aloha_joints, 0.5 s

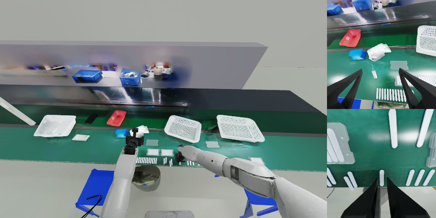R joints -40 -22 88 55 -116 -32 -43, 499 -92 21, 0 -1 -100, -5 -100 1, 22. L joints -5 8 -1 -93 2 36 -1, 604 280 250, 79 7 -61, -1 -99 -12, 90. Torso joints -39. Base. Camera 157 59 1012, 71 0 -70, 0 -100 0
[-0.085, 0.141, -0.016, -1.621, 0.026, 0.621, -0.021, 0.99, -0.696, -0.376, 1.537, 0.963, -2.029, -0.558, -0.755, 0.24, -0.039, 0.000, 0.000, 0.000]

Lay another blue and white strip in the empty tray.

[-0.085, 0.141, -0.016, -1.621, 0.026, 0.621, -0.021, 0.99, -0.692, -0.357, 1.543, 0.927, -2.017, -0.558, -0.729, 0.12, -0.039, 0.000, 0.000, 0.000]
